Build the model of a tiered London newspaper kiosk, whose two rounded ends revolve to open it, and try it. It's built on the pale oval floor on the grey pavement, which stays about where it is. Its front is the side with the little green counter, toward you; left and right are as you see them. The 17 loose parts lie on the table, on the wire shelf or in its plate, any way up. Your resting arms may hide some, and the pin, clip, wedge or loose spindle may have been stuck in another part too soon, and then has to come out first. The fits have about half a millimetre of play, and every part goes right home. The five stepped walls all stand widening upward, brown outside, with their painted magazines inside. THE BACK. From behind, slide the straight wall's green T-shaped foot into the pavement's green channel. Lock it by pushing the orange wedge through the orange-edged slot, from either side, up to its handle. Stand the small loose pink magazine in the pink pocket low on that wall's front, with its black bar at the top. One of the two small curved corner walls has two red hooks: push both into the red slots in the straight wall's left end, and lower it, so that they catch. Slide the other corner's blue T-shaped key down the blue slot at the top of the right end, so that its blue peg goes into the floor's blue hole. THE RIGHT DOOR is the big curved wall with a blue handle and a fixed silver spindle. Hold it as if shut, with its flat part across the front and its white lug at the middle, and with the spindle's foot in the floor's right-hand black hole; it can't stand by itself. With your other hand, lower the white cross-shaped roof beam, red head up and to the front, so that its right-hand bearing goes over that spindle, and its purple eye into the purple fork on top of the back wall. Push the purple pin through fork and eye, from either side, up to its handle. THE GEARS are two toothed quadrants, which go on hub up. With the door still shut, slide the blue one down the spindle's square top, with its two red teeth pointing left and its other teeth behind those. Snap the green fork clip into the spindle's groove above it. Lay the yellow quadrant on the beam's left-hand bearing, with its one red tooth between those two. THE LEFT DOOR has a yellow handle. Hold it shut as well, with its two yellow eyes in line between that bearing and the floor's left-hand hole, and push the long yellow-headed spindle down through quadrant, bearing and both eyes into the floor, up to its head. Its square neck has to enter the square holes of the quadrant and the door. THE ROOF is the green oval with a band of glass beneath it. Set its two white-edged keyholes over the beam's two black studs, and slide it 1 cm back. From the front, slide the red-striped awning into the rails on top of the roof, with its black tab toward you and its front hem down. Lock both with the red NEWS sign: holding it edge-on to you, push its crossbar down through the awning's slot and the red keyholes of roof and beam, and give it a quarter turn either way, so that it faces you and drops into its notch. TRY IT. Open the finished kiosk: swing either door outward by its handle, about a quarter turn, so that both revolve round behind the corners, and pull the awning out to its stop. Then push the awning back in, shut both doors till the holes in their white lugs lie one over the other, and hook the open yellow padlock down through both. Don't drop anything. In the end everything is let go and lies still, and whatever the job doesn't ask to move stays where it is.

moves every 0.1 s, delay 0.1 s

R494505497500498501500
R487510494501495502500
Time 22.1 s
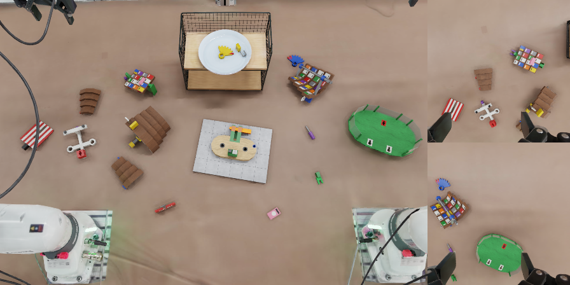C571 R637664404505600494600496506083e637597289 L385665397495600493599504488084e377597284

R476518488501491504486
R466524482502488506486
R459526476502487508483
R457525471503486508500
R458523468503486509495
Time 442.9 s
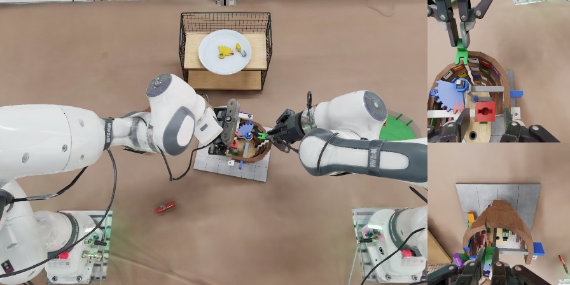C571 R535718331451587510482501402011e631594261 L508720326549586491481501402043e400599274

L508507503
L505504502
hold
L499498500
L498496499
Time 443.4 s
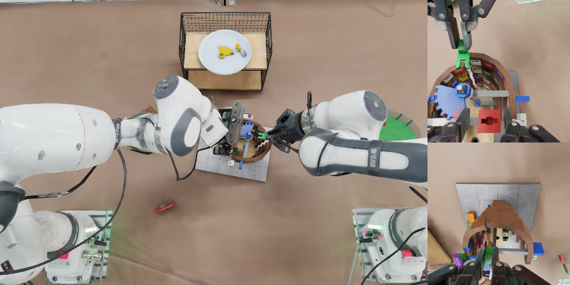C571 R535718331451587510482501402011e631594261 L511723327549587492481501402043e403600276

L497497499
L497497499
L497497499
L497497499
L497497499
L497497499
L497497499
L497498499
L496499499
L496500498
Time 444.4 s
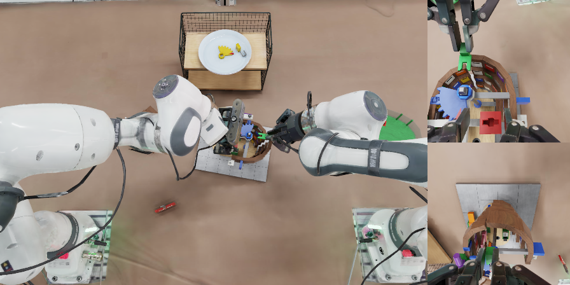C571 R535718331451587510482501402011e631594261 L511722327550586492481502402043e403600276

L496501498
L497501499
hold
hold
hold
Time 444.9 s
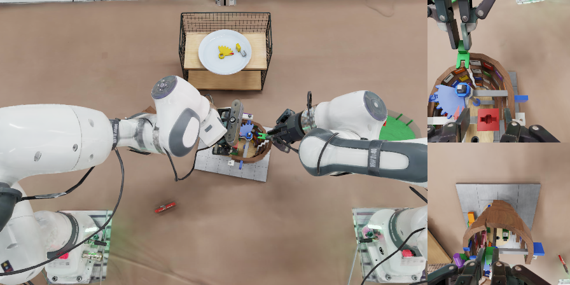C571 R535718331451587510482501402011e631594261 L510722326549587492481502402043e402600275

hold
L500500500500501500460
L500500500500501500460
L500500500500501500460
L500500500500501500472
L500500500500501500474
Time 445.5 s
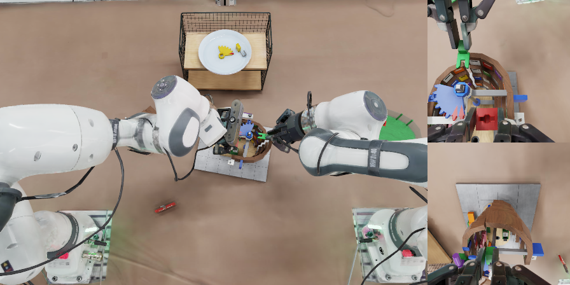C571 R535718331451587510482501402011e631594261 L510722326549587492480502402027e402600275

L500500500500500500474
L501500500500500500474
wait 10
R498502501500501499490
R496503501
R493506502
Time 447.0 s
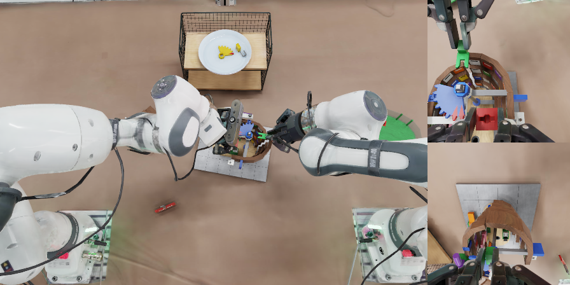C571 R535717332452587510481501402011e631594261 L510722326549587492480502402027e402600275

R490509503501502499490
R488510505
R487512506
R487511506
R488509506
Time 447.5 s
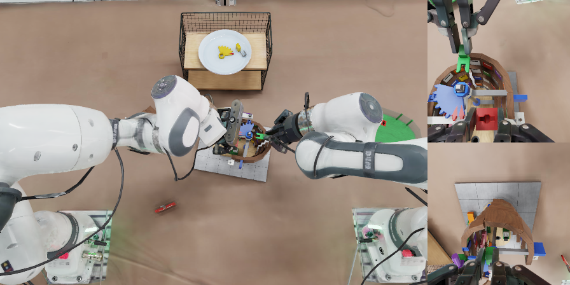C571 R533719332452587511480501402011e630594262 L510722326549587492480502402027e402600275

R489507505
R490505504
R492504503
R494504503
R495504503
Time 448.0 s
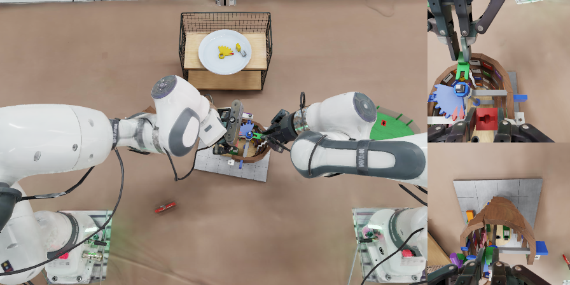C571 R531720332452587511480501402011e628594265 L510722326549587492480502402027e402600275

R496504503
R496504503
R496504502
R497504502
R498502501
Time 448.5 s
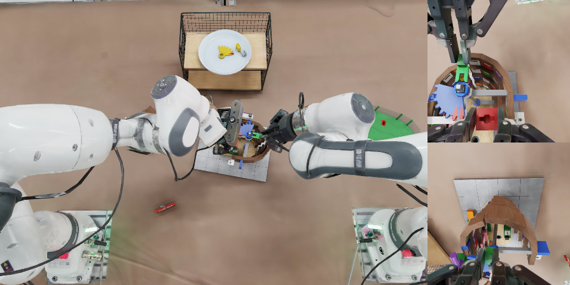C571 R530720333453587512479502402011e627594265 L510722326549587492480502402027e402600275

hold
hold
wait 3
R500499500
hold
R499499500499500501490
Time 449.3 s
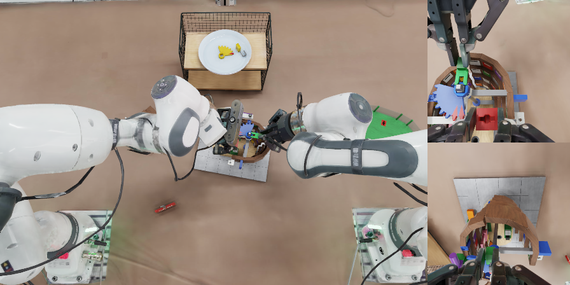C571 R529721333453587512479502402011e626594267 L510722326549587492480502402026e402600275

R497499500
R497499500499500502490
R496499500
R497500500
R497500500
R497500500
R497500499
